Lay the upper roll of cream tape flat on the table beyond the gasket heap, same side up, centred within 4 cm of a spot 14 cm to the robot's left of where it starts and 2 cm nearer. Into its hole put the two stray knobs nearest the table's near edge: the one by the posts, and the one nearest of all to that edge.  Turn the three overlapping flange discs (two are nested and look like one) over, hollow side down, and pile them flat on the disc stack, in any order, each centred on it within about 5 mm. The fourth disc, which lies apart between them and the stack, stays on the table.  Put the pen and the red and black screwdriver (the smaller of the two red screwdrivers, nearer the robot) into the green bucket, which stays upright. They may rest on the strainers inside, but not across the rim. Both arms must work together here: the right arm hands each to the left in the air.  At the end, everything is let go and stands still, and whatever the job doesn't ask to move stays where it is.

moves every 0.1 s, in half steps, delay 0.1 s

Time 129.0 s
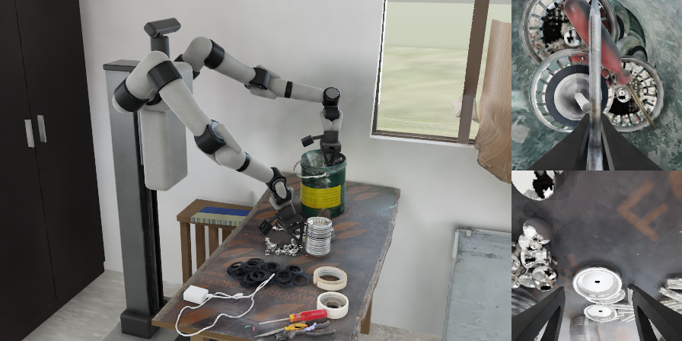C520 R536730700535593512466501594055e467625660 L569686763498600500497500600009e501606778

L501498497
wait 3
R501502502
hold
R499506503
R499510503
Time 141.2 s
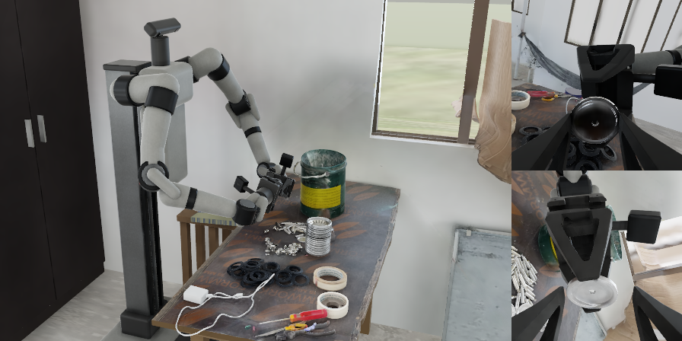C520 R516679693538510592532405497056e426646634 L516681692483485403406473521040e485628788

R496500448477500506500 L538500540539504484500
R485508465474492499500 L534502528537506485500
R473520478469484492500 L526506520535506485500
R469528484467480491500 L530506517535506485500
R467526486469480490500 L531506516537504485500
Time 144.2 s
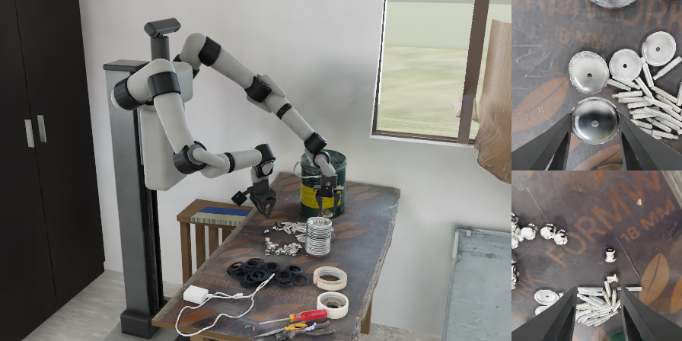C520 R508714710513599509452499588034e453637647 L563714713497598480402501520039e502609755

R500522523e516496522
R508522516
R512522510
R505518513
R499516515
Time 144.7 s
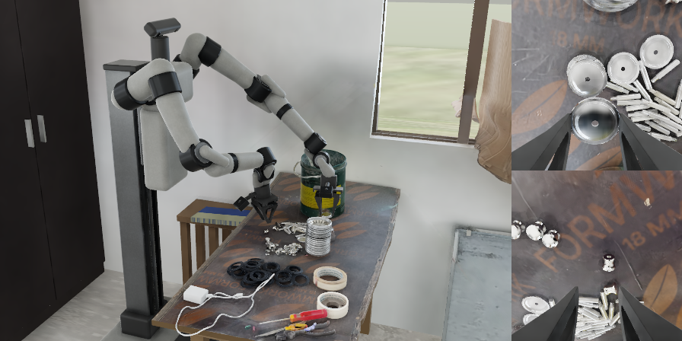C520 R509720713513599505450503586033e456637653 L563714712496598480402501520039e502609755

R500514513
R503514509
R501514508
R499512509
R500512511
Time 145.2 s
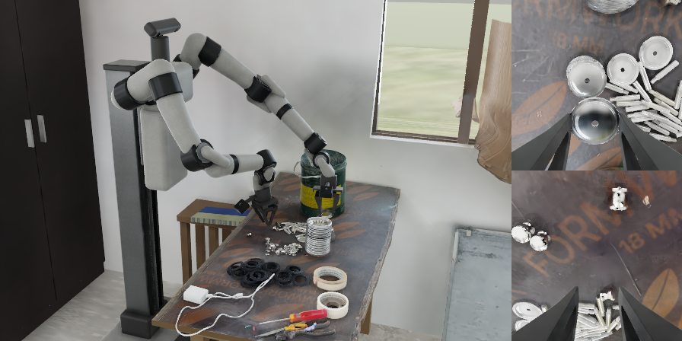C520 R510723714513599505450502586033e457638655 L562714712496598479402500520039e502609755

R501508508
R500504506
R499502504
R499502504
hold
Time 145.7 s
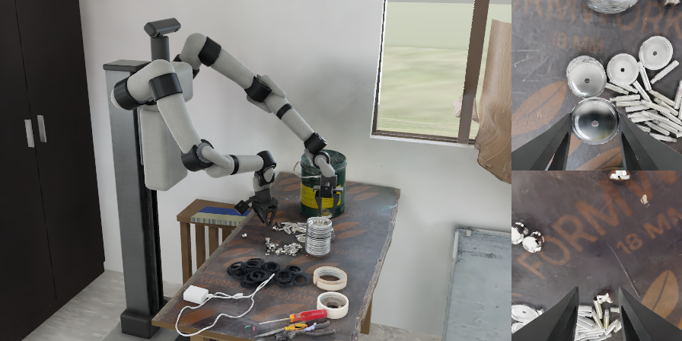C520 R510724715513599505450502586033e457639656 L562714712496598479402500521039e502609755

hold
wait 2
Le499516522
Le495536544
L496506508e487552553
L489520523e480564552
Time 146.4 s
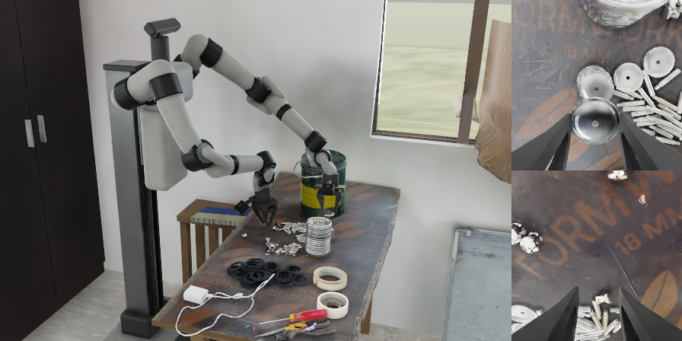C520 R510724715513599505450502586033e457639657 L564711709497597477402502522039e502612759

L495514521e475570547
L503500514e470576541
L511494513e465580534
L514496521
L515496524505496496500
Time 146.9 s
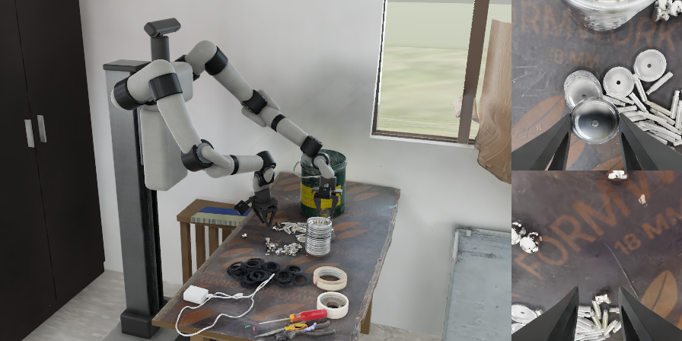C520 R510724716513599505450502586033e457639657 L561714708494597478403499523039e498624766

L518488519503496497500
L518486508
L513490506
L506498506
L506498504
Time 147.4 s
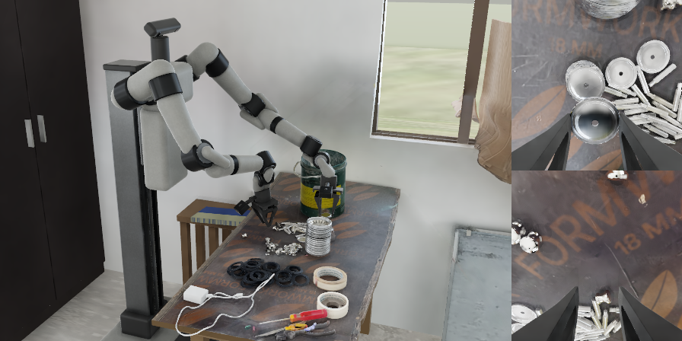C520 R510724716513599505450502586033e457639657 L562714711495598479402500522039e496628768

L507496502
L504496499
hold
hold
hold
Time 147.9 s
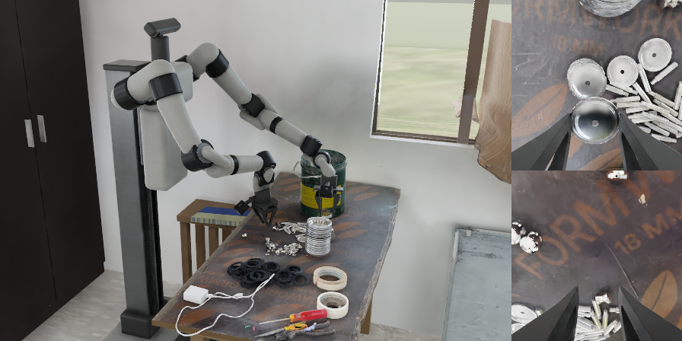C520 R510724716513599505450502586033e457639656 L562714711496598479402500521039e496628768

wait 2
R473500489498500505500
R447500477495500510500
R455500482496500508500
R456508473495500508500
R456502478495500508500
R455500482497498510500
